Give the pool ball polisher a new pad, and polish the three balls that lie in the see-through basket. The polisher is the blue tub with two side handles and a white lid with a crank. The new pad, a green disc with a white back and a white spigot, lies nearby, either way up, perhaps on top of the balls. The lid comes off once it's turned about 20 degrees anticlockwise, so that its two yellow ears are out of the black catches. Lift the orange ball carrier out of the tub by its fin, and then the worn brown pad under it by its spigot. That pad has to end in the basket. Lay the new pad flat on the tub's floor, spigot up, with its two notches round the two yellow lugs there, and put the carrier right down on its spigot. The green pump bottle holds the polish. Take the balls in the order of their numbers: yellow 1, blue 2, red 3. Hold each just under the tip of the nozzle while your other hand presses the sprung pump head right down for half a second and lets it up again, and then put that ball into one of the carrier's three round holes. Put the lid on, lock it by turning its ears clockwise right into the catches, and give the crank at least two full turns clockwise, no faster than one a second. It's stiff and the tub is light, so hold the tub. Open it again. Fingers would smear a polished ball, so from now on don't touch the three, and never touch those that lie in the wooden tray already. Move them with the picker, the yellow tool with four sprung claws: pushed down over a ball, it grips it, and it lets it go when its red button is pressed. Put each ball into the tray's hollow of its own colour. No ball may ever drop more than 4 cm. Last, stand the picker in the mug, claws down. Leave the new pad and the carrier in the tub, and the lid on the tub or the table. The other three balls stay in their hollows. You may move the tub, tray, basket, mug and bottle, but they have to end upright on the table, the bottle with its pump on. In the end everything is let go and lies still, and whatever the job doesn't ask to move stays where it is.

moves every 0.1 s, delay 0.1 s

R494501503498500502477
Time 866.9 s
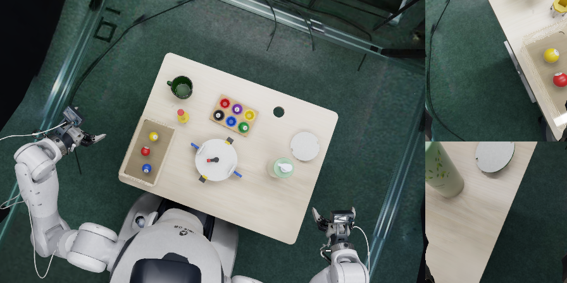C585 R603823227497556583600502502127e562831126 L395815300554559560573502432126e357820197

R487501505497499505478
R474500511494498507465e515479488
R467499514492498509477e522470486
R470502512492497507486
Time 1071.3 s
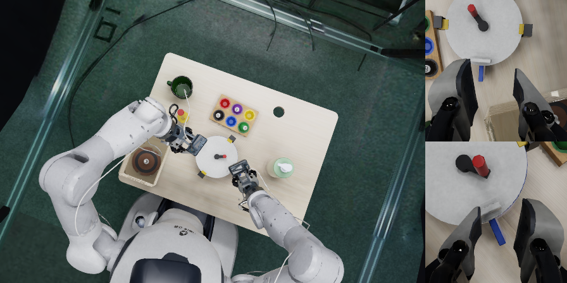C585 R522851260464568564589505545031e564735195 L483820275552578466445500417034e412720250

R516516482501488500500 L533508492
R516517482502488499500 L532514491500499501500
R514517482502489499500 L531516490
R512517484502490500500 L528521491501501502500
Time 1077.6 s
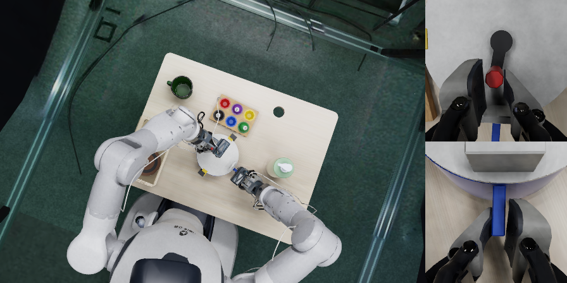C585 R523874255442565549564500577011e570756206 L499861277546583468443500418015e435747262

R498499499 L529498490
R498499499 L525498481
R498499500 L521498474
L512498471
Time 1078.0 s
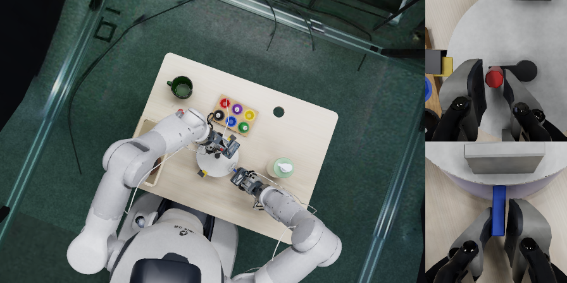C585 R523874255441565548564500577011e570755206 L508861275547583470443502418015e440749260

R500499502 L505498470
R500499502 L497498471
R500499502 L492498474
R500499502 L485498479
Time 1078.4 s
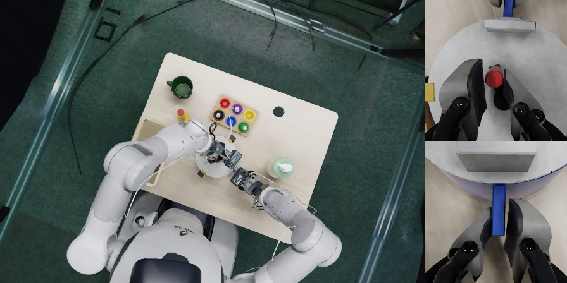C585 R522874255441565548563501577011e570755206 L510861267547583469443501418015e441746258

R500499502 L481498483
R500499502 L478498490
R500499502 L476498495
R500499502 L478498503
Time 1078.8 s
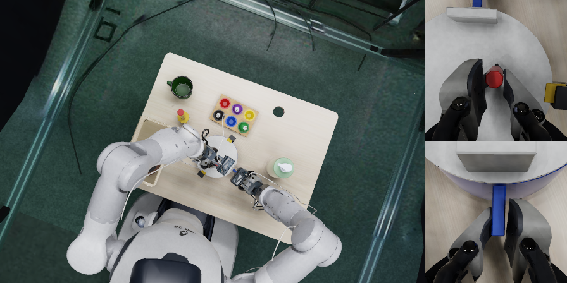C585 R522874254441565548563501577011e570756206 L502861261547583469443502418015e438742258

R501499502 L480498509
R501499502 L485498516
R502500502 L489499522e487506508
R502500501 L497499525e490510508
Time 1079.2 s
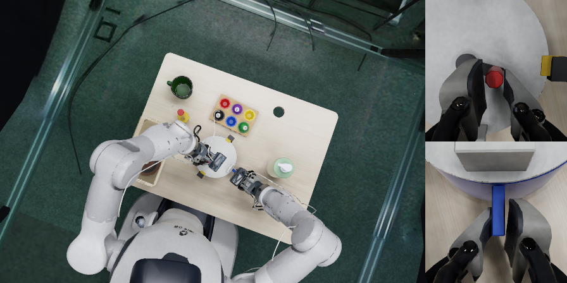C585 R522873255441564548563501577011e570756206 L495860265547582467442500419015e434741260

R502500501 L503499526
L511499523
L516499522
R500501498 L522499515
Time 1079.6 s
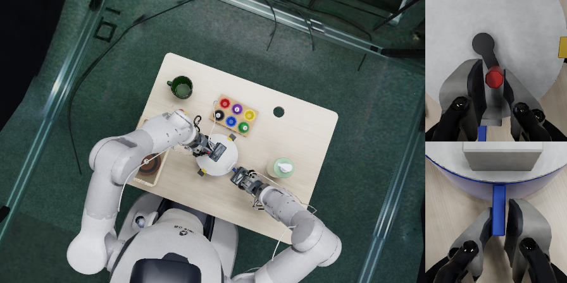C585 R523873256441564549564500577011e570756206 L496860274546583467442499418015e433745262

R499500498 L527498508
R499500498 L528498498
R498499499 L529498490
R498499499 L525498481
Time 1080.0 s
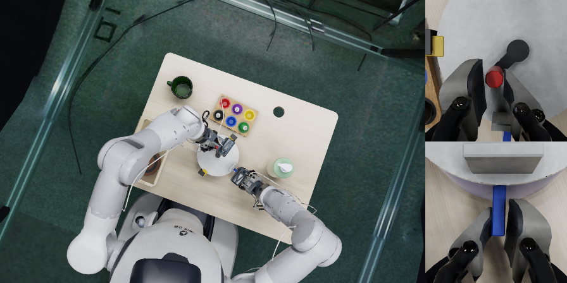C585 R523874255442565549564500577011e570756206 L504861278546583469443501418015e437749262

R498499500 L521498474
L512498470
L506498469
R500499502 L497498471
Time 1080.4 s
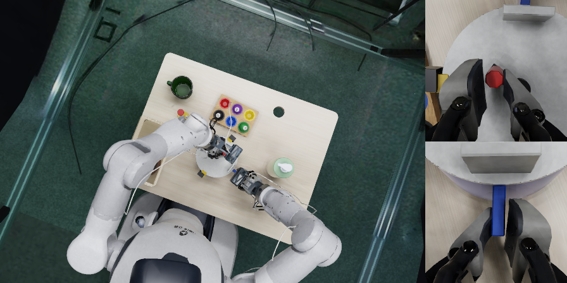C585 R522874255441565548563501577011e570756206 L510861270547583469443502418015e440748260

R500499502 L492498474
R500499502 L485498478
R500499502 L481498483
R500499502 L478498490
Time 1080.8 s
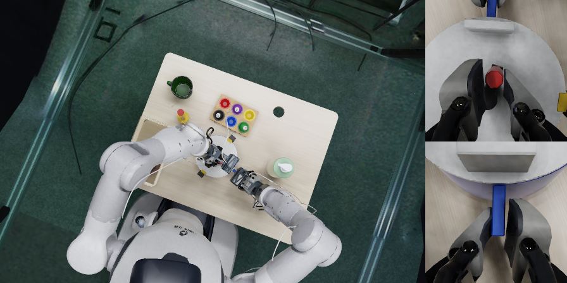C585 R522874255441565548563501577011e570756206 L507861263547583469443502418015e439744259

R500499502 L477498497
R501499502 L482498501
R501499502 L488498504
R501500502 L494499502
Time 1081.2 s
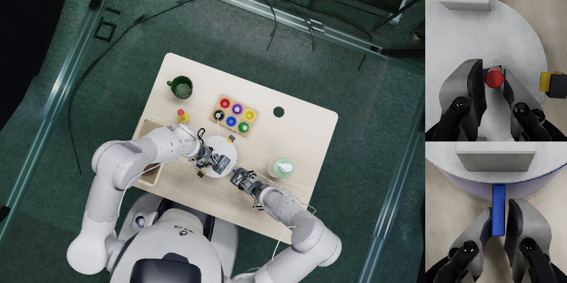C585 R522873255441565548563501577011e570756206 L499860262547582468443501418015e435741259

R501500502 L497499500
R502500501501500500524 L499499500499500500518
R502500501501500500524 L499499500499500500518
R501500500500500500520 L499499500500500500514
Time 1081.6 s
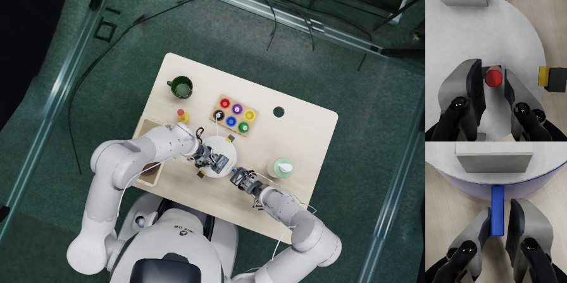C585 R522873255441564549564500577022e570756206 L498860262547582468442500418022e434741260

R500501498
R500501498
R500501498
R500501498
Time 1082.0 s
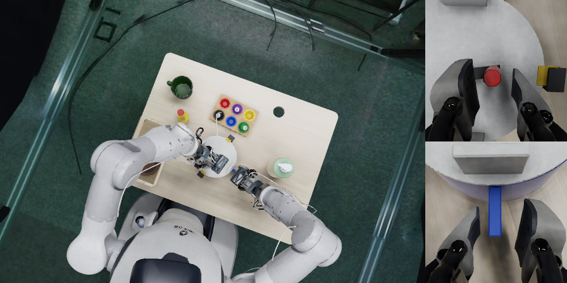C585 R522873256441564549564500577034e571755206 L498860262546582467442500418030e434741260

R505495495 L500492501
R509488491 L500486501
R513477489 L501476501
R514469489 L502469499
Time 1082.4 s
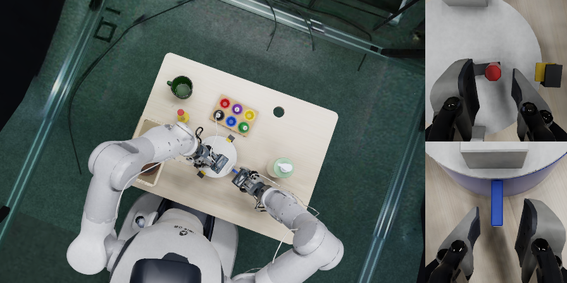C585 R524870253441564548563500577034e571752203 L497857263546583468442500418030e433738258

R510467494 L503468500
R505469497e502476475 L502471500e486483494
R502482498e503487483 L501483500e489492498
R501493500 L502493499
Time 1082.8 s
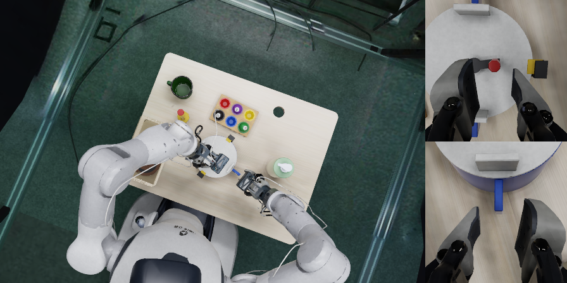C585 R527859251441565548563500577034e571743196 L497847263546583468442500418030e430732256

L501499498
R500501498
R500501498
hold
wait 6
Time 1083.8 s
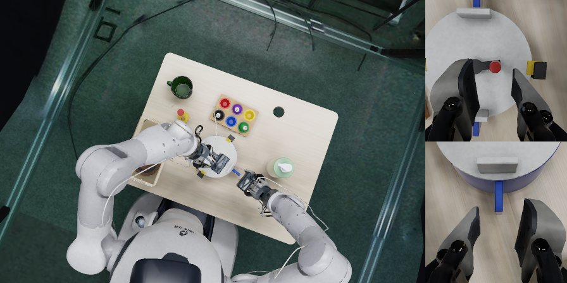C585 R527857251441564549563500577034e572741194 L498845262547582468442500418031e428731256

R501500500499503500500 L499499504501502499500
R501499501498506500500 L498498507502504499500
R500497501497511500500 L494497519502505498500
R500497502496514500500 L488499529502506499500
R496496502495515501494 L485502536500500500500
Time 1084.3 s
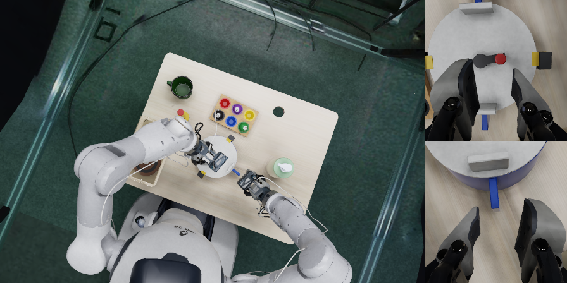C585 R529857251448567553573503569034e571740193 L496844267545583466437503423031e427732257

R494496504495515501494 L484504536498495500500
R493496503497510500500 L487504526499495501500
R492496505496510500500e503499495 L490503519499496501500
R492496506495515500500e504500495 L492502515498496501500e494507505
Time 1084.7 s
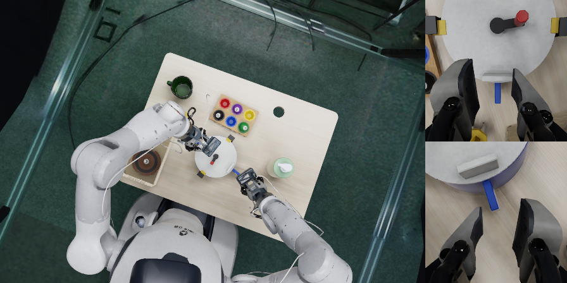C585 R529857252459571557585506552029e571738191 L491844278546582467440502420031e423736260

R489493508495517501500 L494503511498496501500
R487494506494516501500 L497503504
R487493507494516501500
R486493506494516500500
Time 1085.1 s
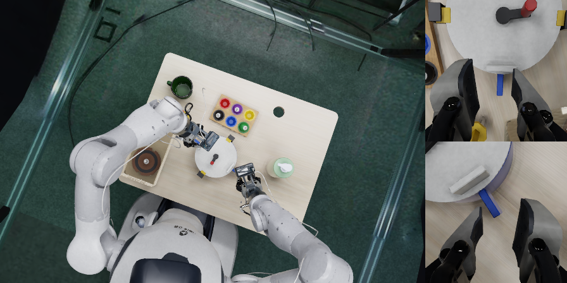C585 R527856255475576559596510528029e571738191 L489845282547582467443500418031e422737261

R486494506494516500500
R485494506494515501500e500507508
R486494506494515501500e500508510
R487494507494516501500 Le506498498
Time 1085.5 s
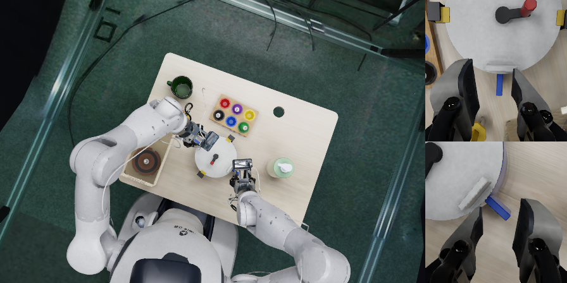C585 R524854256490583556599511502029e570739194 L489845282547582467443500418031e422737261

R487494508494516500500 Le507498497
R488493508494516500500
R488493508494516500500 L501498501
R489494508495516500500 L502498501
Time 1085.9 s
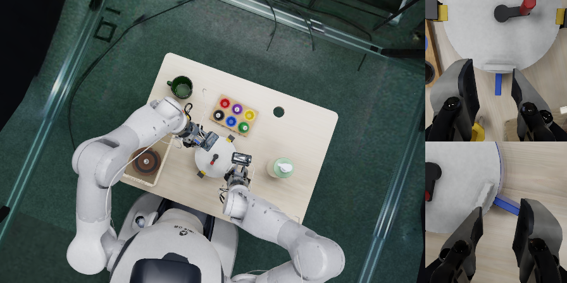C585 R522853257504588547596508475029e567741199 L488846281546582467443500418031e424737261

R490495507498509500500 L502498501
R492496506498508500500e477488510 L501498500
R494497504496511500500e471484510
R497495507497511498500
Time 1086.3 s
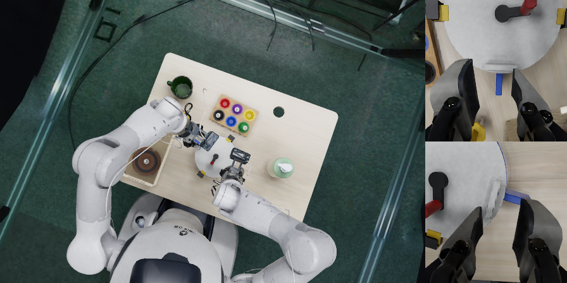C585 R518852258511591539591507458029e561740204 L488846282546582467443500418031e424737260

R497495507496512499500 L501498501
R494495506496513500500 L501498501e506497497
R494496506498508500500e473488505 Le507497497
R494498505498505500500e472486503
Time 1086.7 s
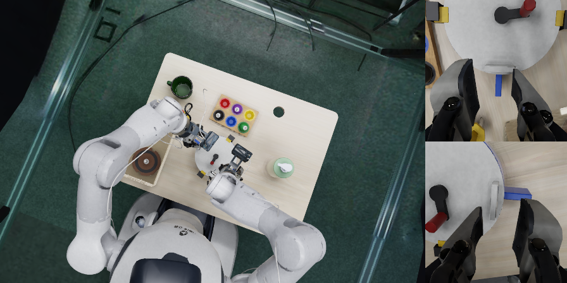C585 R519851259519593531583502444029e554738207 L489845281547582467443500418031e425737260

R500497504498506498500
R501498504499504499500
R500499503
hold
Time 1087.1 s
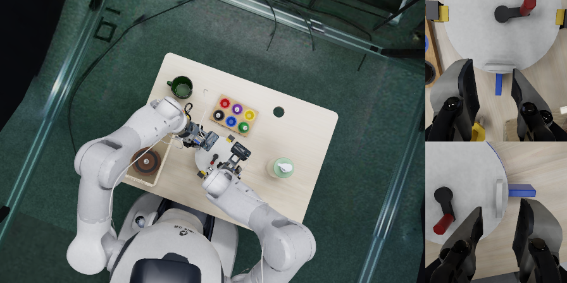C585 R517850260521594527579500438029e547734208 L488845282546582467443500418031e426736260

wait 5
R500505500
R500511499
R502521499
R502528498e488511514
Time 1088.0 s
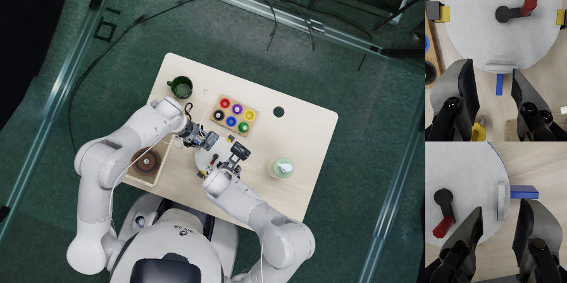C585 R517853260521594527579501438029e546736209 L489845282547582467443500418031e426736260

R502528498e487511514
R502525498
R502517499
R501510499
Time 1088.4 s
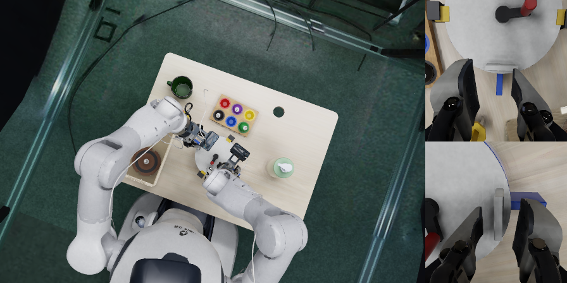C585 R517863260521594527579500438029e543740214 L489845282547582467443500418031e426736260

R501504501501501500471
R501502501501501500471
R501501500500500500483
R501500499500500499492
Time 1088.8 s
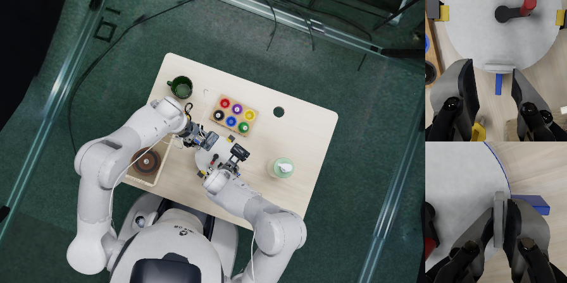C585 R517865260521594528578501438009e543741215 L489845282547582467443500418031e426736260

R501500499500500499492
R501501499500500500492
R502501501500497500492
R503500502500495500492
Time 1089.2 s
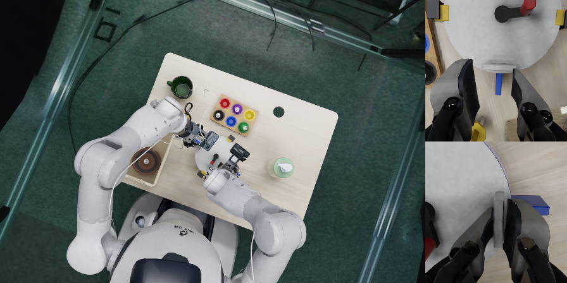C585 R517865260521594528578501438009e542741215 L489845282547582467443500418031e426736260

R505500504499490500492
R506501506499486500492
R506501508500485500492
R506500509500484500492
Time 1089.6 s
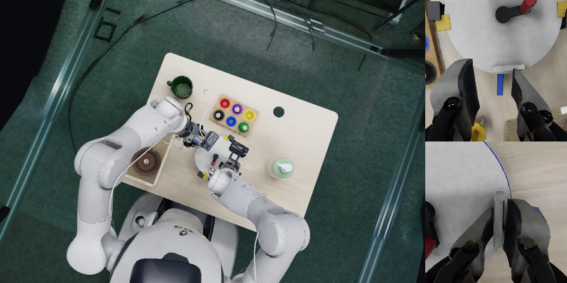C585 R518865263516594531588501453009e545741214 L489845282547582467443500418031e426736260

R507500509500484500492
R506500510500484500492
R505493508500488499492
R505487506500491499492
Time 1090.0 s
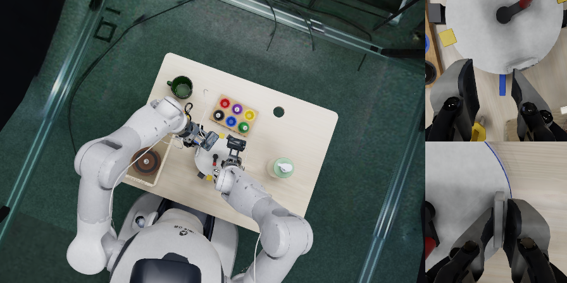C585 R520864266508594533597501474009e546740212 L489845282547582467443500418031e426736260

R503477505500495500492
R502471502
R501473502
R498479502e506491488
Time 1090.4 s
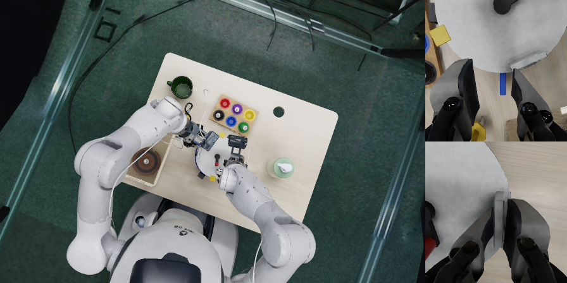C585 R521856267507594533598500480009e547735208 L489845282547582467443500418031e426736260

R497489501e506497494
R496495501
R497498500
R498498501
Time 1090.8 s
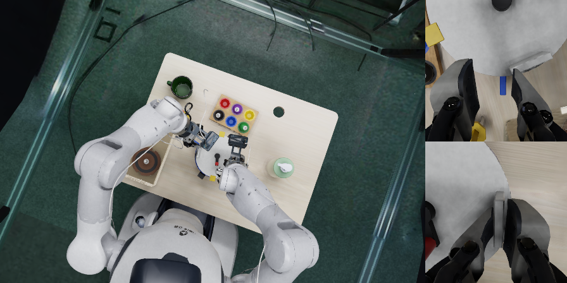C585 R521853267507594533598500480009e548733206 L489845282547582467443500418031e426736260

R498498501
R498499501
R498499501
R498499501
R498499501
R498499501
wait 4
R504499495500497500492 L497498502500498498508
R507499490500494500492 L494496503500496497508
R518500479500492499492 L487491506499492495509
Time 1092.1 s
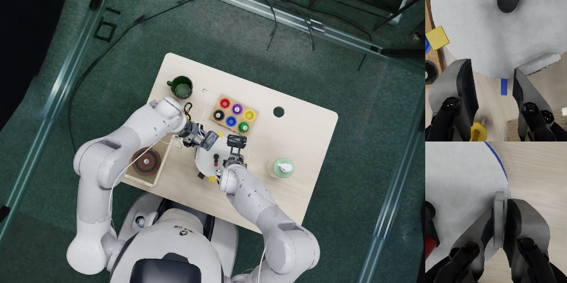C585 R521852267505594534599501484009e549732204 L488845282549582468444501417035e424736260

R524502471500491499492 L483488508498489493506
R523502473499493499492 L484489508498490494500
R523503474499494500492 L485489507498491495506
R526504473499493500492 L485487507499491494505
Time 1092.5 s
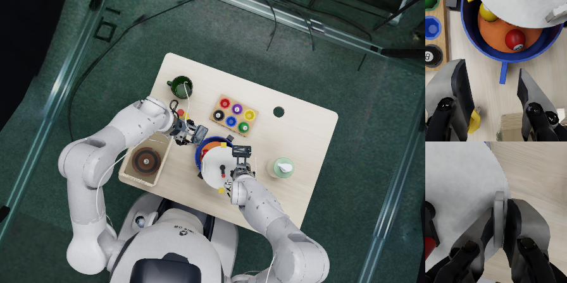C585 R527852258501594535600501497009e554729198 L483840285559577474455504411043e416733259

R529505469499493499492 L482487509499489493500
R519503480499496499492e514499485 L489493505499493496500
R519504480499497500492e515500484 L489494505499494496500
R524505477499495500492 L487491507499492494500
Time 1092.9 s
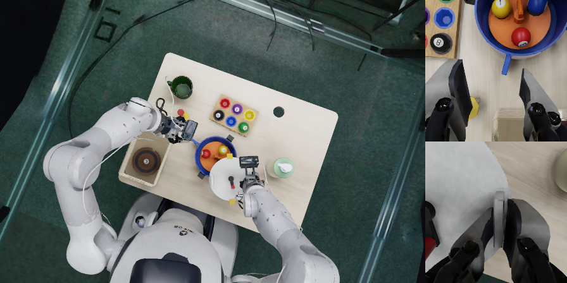C585 R535853249497594535600500507009e559727190 L478836288567572481466506406046e407731258

R530506470499495500492 L482490511499489493500e467500496
R520504481 L489494506499493496500e478501498
R520504482499498500492 L490496506499493496500
R525505479499496500492 L488495508499491494500
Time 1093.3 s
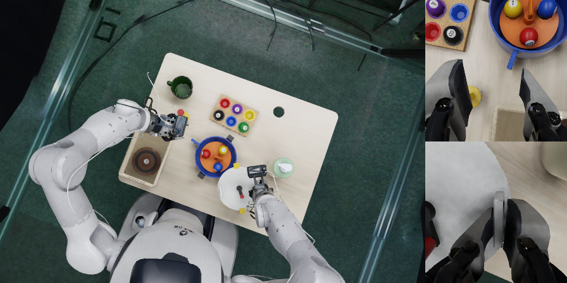C585 R543854242495594535599500515009e563726184 L473833292574566488478507403046e399731257

R532507473499496499492e514501478 L483495511499489493500
R521505482e511502485 L490497506499494496500
R520507484499499500492 L491499506499494496500
R526509481499497500492 L489500509499491494500
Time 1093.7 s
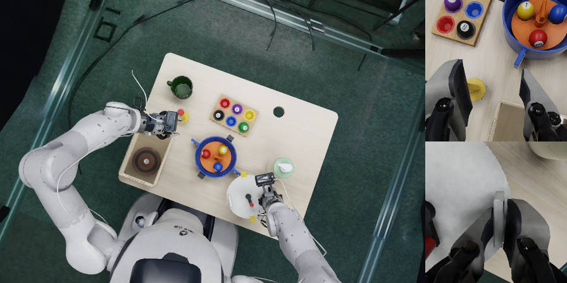C585 R552856234493594534598500521009e567727178 L468831296580560496490508401046e392732256

R534511477499497500492 L485501511499489493500
R534516481499497500492 L487505509498489492500e476514500
R533521483499497500492 L488508509498489492500e477517501
R529522485499498500492e518517497 L489509508498490493500
